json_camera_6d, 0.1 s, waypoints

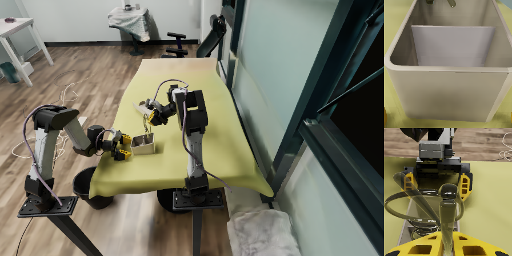R -207 -34 1006, -85 44 29, -10 -67 73, 5. L -328 102 1078, 97 9 22, 12 61 -78, 93. Camera 815, 0 -75 -66
{"right": {"position": [-0.207, -0.034, 1.006], "rotation": [-0.515, -0.595, -0.618, -0.099, -0.674, 0.732], "gripper": 0.005}, "left": {"position": [-0.328, 0.102, 1.078], "rotation": [0.204, -0.784, -0.587, 0.119, 0.615, -0.780], "gripper": 0.093}}

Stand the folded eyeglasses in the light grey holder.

{"right": {"position": [-0.206, -0.017, 1.008], "rotation": [-0.537, -0.616, -0.577, -0.073, -0.647, 0.759], "gripper": 0.000}, "left": {"position": [-0.349, 0.082, 1.053], "rotation": [0.179, -0.754, -0.632, 0.085, 0.652, -0.754], "gripper": 0.094}}
